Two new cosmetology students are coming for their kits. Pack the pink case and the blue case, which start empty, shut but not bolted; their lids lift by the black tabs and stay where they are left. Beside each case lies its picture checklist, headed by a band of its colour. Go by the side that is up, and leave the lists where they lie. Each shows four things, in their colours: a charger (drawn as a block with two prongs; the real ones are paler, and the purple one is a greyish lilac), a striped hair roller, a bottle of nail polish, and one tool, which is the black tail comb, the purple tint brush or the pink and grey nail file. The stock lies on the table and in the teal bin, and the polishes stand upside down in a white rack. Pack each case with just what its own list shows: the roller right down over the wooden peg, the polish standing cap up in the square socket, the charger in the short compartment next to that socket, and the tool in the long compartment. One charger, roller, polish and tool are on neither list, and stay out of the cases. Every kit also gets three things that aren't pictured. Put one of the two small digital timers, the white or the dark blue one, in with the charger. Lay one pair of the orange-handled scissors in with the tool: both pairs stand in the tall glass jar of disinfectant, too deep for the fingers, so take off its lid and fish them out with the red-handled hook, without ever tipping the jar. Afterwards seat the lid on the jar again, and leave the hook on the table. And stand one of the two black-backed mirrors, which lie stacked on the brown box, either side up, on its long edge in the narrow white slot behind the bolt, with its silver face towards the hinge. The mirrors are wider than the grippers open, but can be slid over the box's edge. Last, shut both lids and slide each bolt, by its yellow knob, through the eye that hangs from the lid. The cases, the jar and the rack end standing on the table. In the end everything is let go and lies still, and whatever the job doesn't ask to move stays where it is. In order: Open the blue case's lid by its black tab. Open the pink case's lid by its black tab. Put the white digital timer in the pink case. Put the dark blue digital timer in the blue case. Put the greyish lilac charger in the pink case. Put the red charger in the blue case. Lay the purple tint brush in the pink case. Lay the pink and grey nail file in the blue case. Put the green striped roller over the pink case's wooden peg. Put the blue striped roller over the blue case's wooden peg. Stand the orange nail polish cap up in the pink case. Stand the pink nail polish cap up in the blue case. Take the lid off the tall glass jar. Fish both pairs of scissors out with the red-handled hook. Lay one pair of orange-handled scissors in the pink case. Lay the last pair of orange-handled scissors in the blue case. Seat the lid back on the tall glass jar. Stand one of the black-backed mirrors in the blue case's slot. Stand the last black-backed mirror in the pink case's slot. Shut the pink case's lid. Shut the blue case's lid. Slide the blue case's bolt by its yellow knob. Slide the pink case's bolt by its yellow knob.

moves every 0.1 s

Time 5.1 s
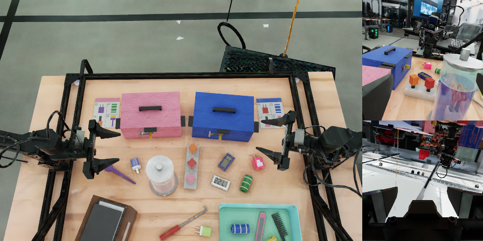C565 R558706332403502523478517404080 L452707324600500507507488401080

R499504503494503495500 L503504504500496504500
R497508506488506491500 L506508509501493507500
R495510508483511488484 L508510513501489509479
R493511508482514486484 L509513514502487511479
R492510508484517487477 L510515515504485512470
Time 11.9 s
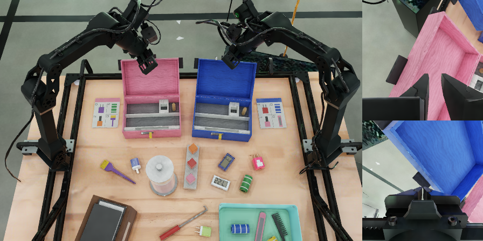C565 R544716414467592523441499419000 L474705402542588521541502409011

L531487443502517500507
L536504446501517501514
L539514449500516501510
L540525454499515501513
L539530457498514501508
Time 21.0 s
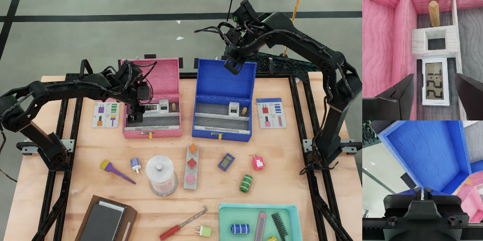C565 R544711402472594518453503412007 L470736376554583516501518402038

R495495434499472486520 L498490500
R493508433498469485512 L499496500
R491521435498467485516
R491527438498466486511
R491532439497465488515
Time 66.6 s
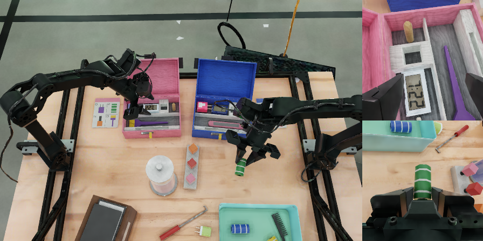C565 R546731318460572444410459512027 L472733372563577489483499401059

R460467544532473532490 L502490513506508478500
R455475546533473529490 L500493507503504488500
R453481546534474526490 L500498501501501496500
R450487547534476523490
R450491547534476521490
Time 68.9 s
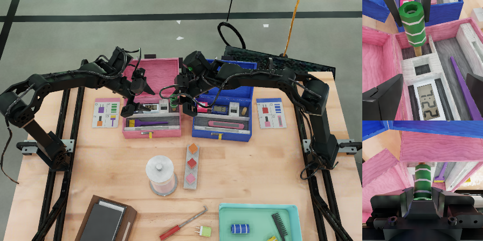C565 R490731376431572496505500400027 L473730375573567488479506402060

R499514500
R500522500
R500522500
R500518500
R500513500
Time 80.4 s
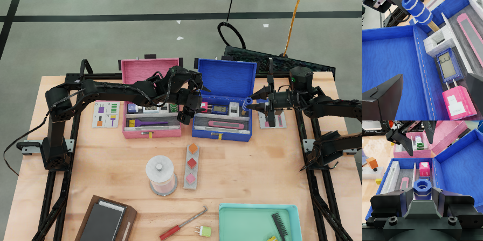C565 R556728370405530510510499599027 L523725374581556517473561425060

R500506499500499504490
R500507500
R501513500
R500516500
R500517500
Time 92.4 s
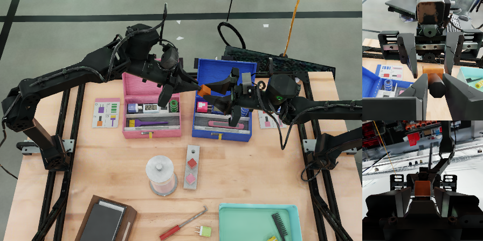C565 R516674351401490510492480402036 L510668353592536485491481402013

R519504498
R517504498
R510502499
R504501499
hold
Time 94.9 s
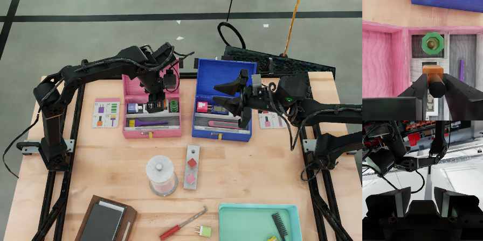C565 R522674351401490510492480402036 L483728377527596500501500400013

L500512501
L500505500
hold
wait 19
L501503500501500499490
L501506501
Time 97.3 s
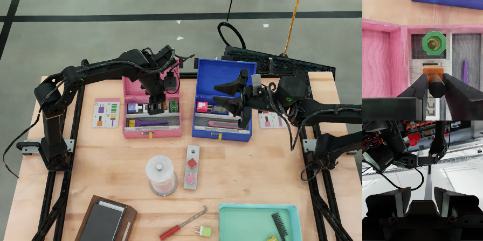C565 R522674351401490510492480402036 L483731377527596501501500400013

L501509500
L501509500
L500512500
L500514501
L500512501
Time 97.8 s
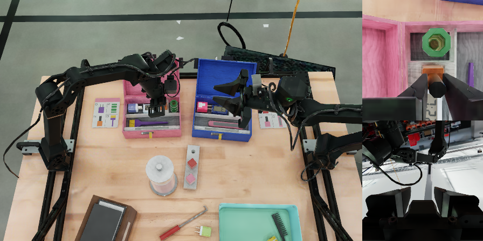C565 R522674351401490510492480402036 L483736377528596501501501400013

L500509500
L501505499
L500503500
hold
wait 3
L500500500500501499514
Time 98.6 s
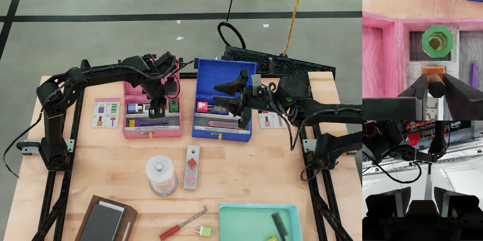C565 R522674351401490510492480402036 L483738377528596501501501400013

L500500500500501499508
L500500500500500500506
hold
hold
hold
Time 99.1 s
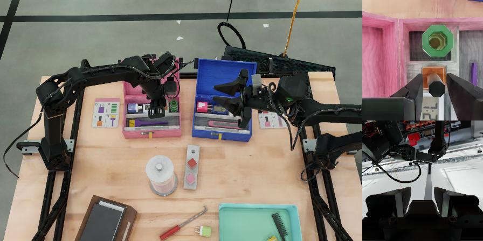C565 R522674351401490510492480402036 L483738377528596501501501400021

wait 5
R494509496494500495500 L499490500
R489517494488500491500 L498482500
R482532486479502483500 L498478500
R477544479473504476500 L498481500
R477551472474507471500 L499489500
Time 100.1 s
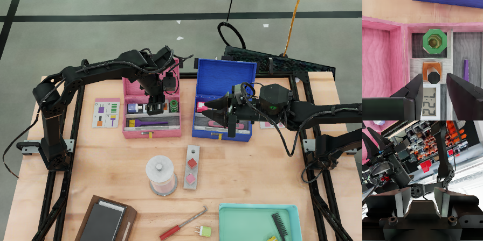C565 R515687345402515511483459410036 L482731377528596501501501400021

R480553471477510470500 L500496499
R484551467483512471505
R486550464487513470505
R490547460495514471505
R494545458501515472500
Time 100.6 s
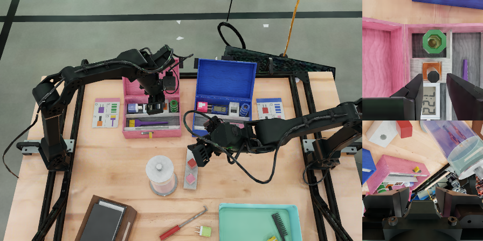C565 R508714324430568522439460431041 L482730377528596501501501400021

R499539456509515475500
R503533455514514478500
R503530460518511484500
R502529465520507489500
R499526483514503494500
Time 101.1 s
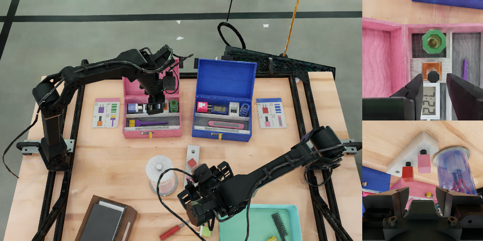C565 R509729306458575550421496439042 L482730377528596501501501400021

R496522496506501498500
R496512504
R499504500
hold
hold
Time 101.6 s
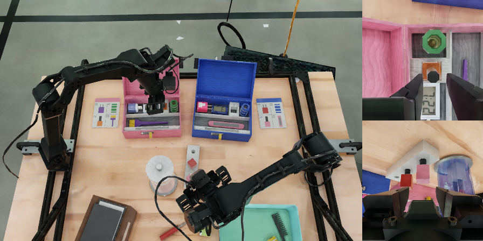C565 R508735305460573555420501439042 L482730377528596501501501400021

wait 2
R498509503
R496516507
R495520508
R496517506
R497513503
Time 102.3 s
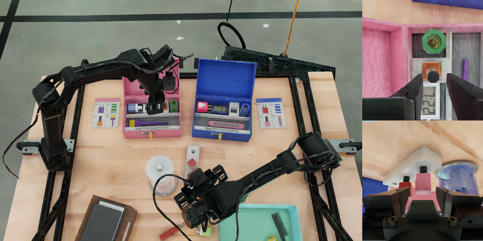C565 R506742308459573555420501440042 L482730377528596501501501400021

R498510502
R499506501500500500469
R500503500500500500469
R500500500500500500480
R500501500500500500488
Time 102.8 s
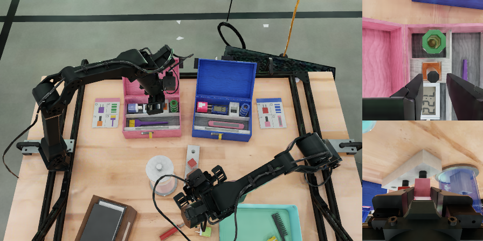C565 R506744308459573555420501440024 L482730377528596501501501400021

R500501500500500500488
R501500500500500500488
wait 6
R500491500 L506495491493495498500
R500482500 L512490483486490497500
R500471500500499499490 L522483466472478497505
R500466500501498499490 L528479453461470498505
R501460504511485489490 L529479446454467502508
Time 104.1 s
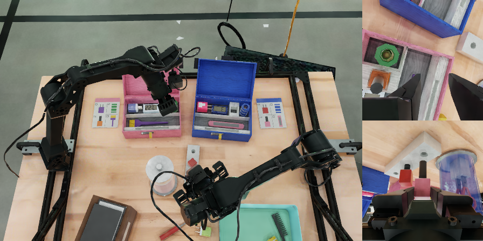C565 R506733308460573555423505437024 L491724362535589473533461414026

R502456506520472479490 L527482446453468507505
R502467508526463471490 L524483449453470513508
R501479509528461468490 L523482452452473517506
R500490509530461466490 L522487452456477519500
R500496509531462466490 L523493453462482519500
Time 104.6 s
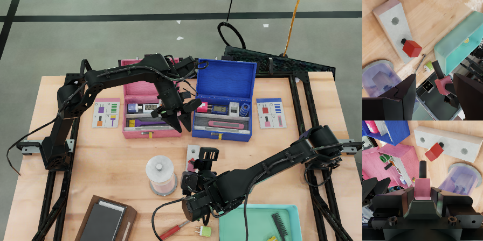C565 R506721312460568562490564424024 L502717337540561432575435485034

R501499509531463466490 L518502464477490513500
R502501509531463465490 L512508477490497506500
R501500507524471471490 L505506491
R501500505518478478490 L502502497
R500499502509490490490
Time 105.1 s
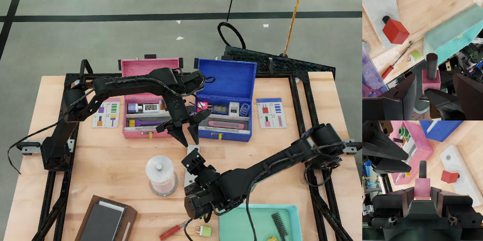C565 R507721315459561568556575466024 L507719328539554426581441499034

R500499501503497497490
R499498500
hold
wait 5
L503505496499499498500
L505511492499498498500
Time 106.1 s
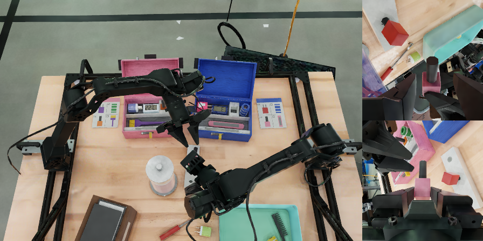C565 R507721316459561568557575468024 L507721327540554426580440500034

L506512489
L507509489
L505505491
L504504494
L501503497499500500466
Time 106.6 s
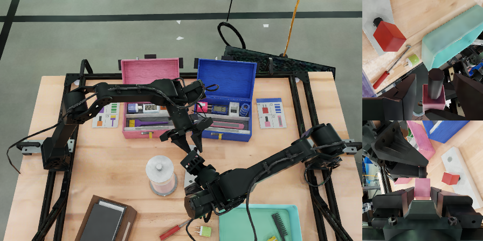C565 R506721316459561568557575468024 L510724323541553426579439501028

L500501500500500500466
L500501500500500500478
L500500500500500500488
L500500500500500500488
L500501500500500500488
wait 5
R500500499500500500514
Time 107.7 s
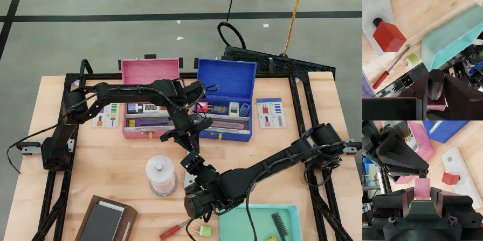C565 R506721316459561568557575468024 L510724323541553426579439501013

R500500500500500500514
R500500500500500500511
hold
hold
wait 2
R503495494
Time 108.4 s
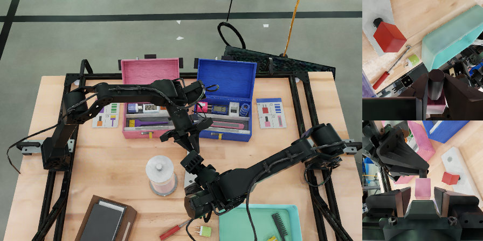C565 R506721316459561568557575468036 L510725323541553426579439501013

R507490489
R509488487
R508489488
R504494494
R501498499
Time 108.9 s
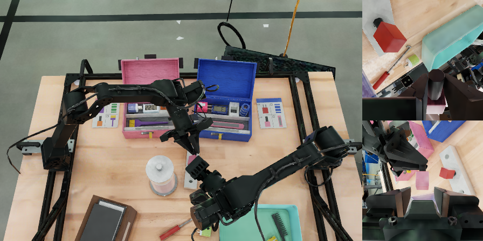C565 R510717310459561568557575468036 L510725323541553426579439501013

hold
hold
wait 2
L501499509509503490490
L503498518518506480490
L511497530528510470490
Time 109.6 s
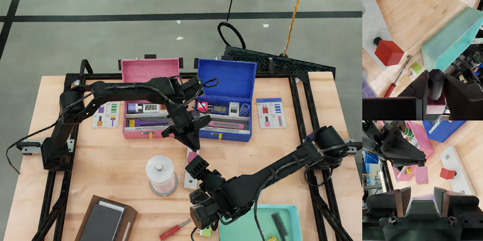C565 R510716310459561568557575468036 L511724328547556432567427486013

L517496536534511466490
L528497541538512465490
L535499542540511467490
L542499545541510470490
L547498547542510471490
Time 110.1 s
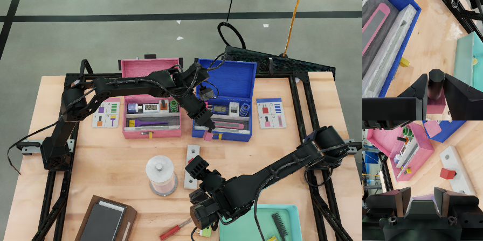C565 R510717310459561568557575468036 L528724349569560460514434426013

L548494549543509474490
L547494548544507476490
L542500546541505480490
L538509543538504483490
L523515528524502490490
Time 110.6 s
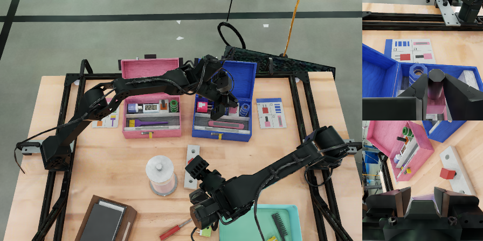C565 R510717310459561568557575468036 L549725371586550488489497401013

L511518513511500495490
L503512503
L501505501
hold
L500498501
hold
L500502500
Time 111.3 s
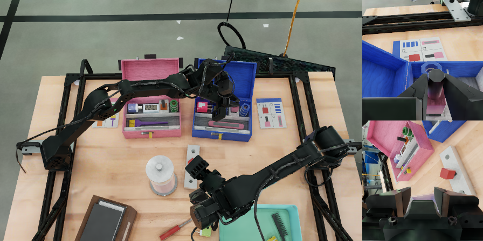C565 R510717310459561568557575468036 L550729373587549491489502401013

L500505501499498499490
L499508500
L499510500
L500512500
L501514500
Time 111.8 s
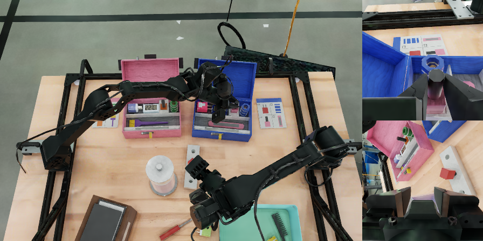C565 R510717310459561568557575468036 L550733373588548492490501400013

L500512500
L500510500
L500505500
hold
hold
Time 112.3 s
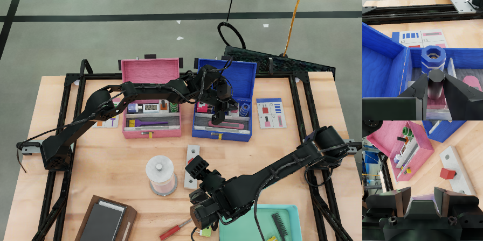C565 R510717310459561568557575468036 L550737373587548492490501400013

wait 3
L500500500500500500514
L500499500500501500508
L500499500500500500506
hold
hold
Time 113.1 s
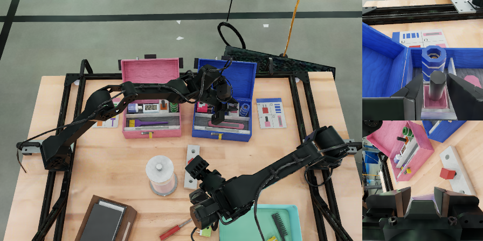C565 R510717310459561568557575468036 L550737373587548492490502400021

hold
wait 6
L496491500
L493481500
L488470498501501500500
L485465495
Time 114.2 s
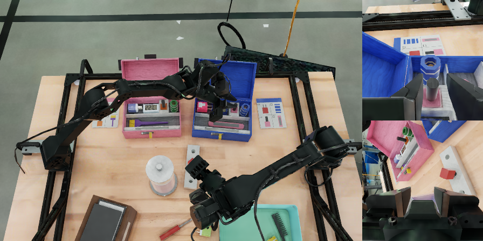C565 R510717310459560568557575468036 L547728373587548492490502401021

L475465478502504504500
L467466463502507507500
L461472453503510508500
L460476451503510508500
L458482451504511509506
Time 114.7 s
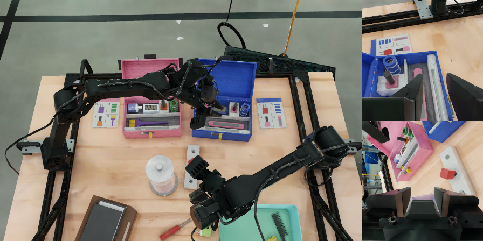C565 R510716310459560568557575468036 L530712353579558482476504403022

L458483451504511509506
L456484452505512510507
L455483452505513510500
L453481454505514510506
L453482454505515510500
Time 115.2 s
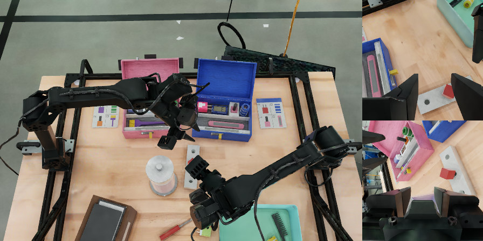C565 R510716310459560568557575468036 L509703329563572471453505412031

L451481455505516511506
L452480456506517511500
L451487459506517511500
L454494460507518511500
L471507475504512507500
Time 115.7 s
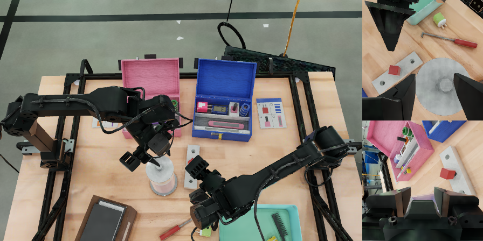C565 R510716310459560568557575468036 L487696308538585463429501429035

L488516489502506503500
L498513499
L500504499
hold
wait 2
L500508500
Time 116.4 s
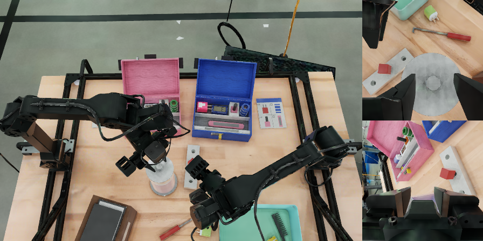C565 R510716310459560568557575468036 L485700306536586463427501432035

L500515500
L500519500
L501515500
L501511500
L500509500
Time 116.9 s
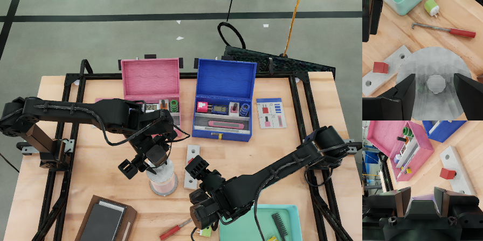C565 R510716310459560568557575468036 L485707306536586463427501432035

L500505500501500500472
L500502500500500500472
L500500500500500500482
L500500500500500500491
L500500500500500500491
L500499500500500500491
hold
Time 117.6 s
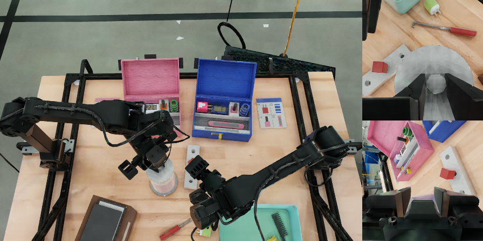C565 R510716310459560568557575468036 L485708306536586463427501432017

hold
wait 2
L500491500
L499483500
L484475504501504499490
L469473509501508500490
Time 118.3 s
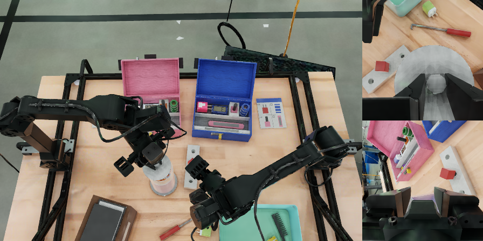C565 R510716310459560568557575468036 L481701307535586463425502434017

L453491512502514499490
L444510513503519498490
L451535511505525498490
L462547509505528497490
L478559505503528499490
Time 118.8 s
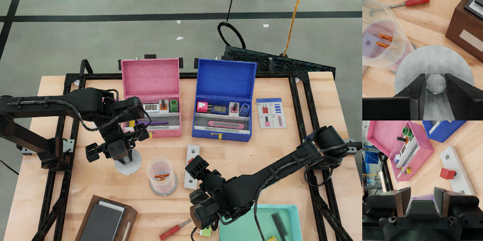C565 R510716310459560568557575468036 L459712312522587456406507468017

L490563503501525501490
L496565501499519504490
L497565500498515505490
L499555499498509504490
L500544499498505501490
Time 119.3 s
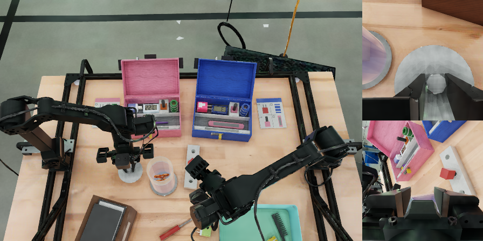C565 R510716310459560568557575468036 L457742312504586450400502494017

L500529500
L500521500
L500512500
L499509499
L500505500
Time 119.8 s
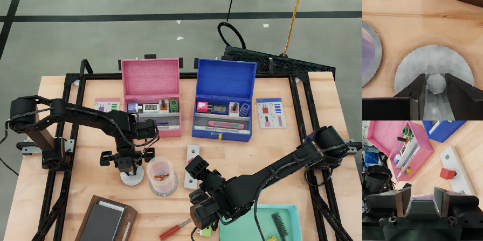C565 R510716310459560568557575468036 L457750312504586449400502495017

L499503500
hold
hold
L499500499500500501514
L500500500500500500512
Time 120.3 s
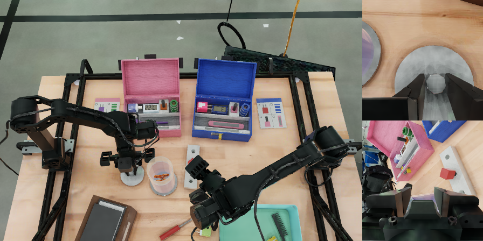C565 R510716310459560568557575468036 L457750312504586449400502495023

L500500500500499500510
hold
hold
hold
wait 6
R507494499495500500500 L500490502
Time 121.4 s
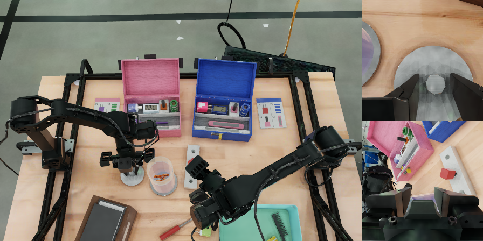C565 R510716310459561568557575467036 L457750312505586449400502494028

R514487496490499501500 L499480505
R524478493482498503500 L498467506502501500500
R531473492477498504500 L497461506503501500500
R526479493481498503500 L495447503511505498500
R518486495487499502500 L491438500519508496500
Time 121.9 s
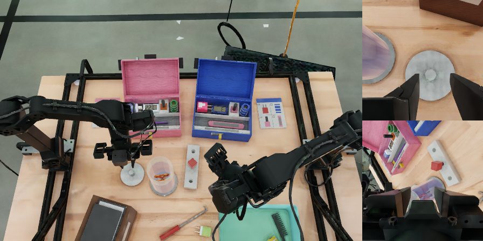C565 R521706307454576547555565448036 L456730314504590458400504499028

R508495498494500501500 L497443488525520493500
R503497499 L504453478526529493500
L518473463523537494505
L527488454519540496505
L534504447515538497505
